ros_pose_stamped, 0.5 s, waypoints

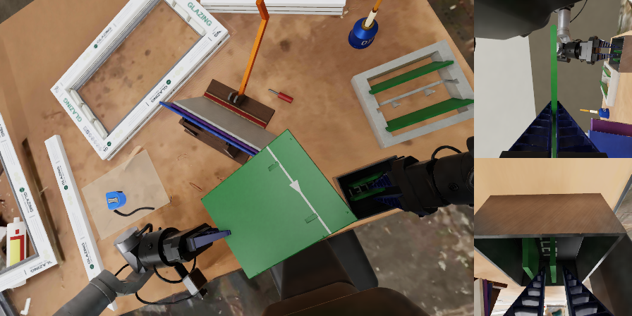R 142 -250 55, 4 46 -89, -100 4 -3, 26. L 202 85 206, -15 -95 26, 2 -26 -96, 7. Camera 258 -78 692, 16 17 -97, -39 -89 -22
right_pose: {position: {x: 0.1420, y: -0.2502, z: 0.0547}, orientation: {x: -0.675, y: 0.698, z: 0.156, w: 0.181}}
right_gripper: {position: 0.0257}
left_pose: {position: {x: 0.2021, y: 0.0854, z: 0.2057}, orientation: {x: -0.064, y: -0.606, z: 0.792, w: 0.039}}
left_gripper: {position: 0.0070}

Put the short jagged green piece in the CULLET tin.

right_pose: {position: {x: 0.1418, y: -0.2522, z: 0.0545}, orientation: {x: -0.675, y: 0.698, z: 0.156, w: 0.180}}
right_gripper: {position: 0.0265}
left_pose: {position: {x: 0.2073, y: 0.0729, z: 0.2191}, orientation: {x: -0.109, y: -0.591, z: 0.796, w: 0.073}}
left_gripper: {position: 0.0000}
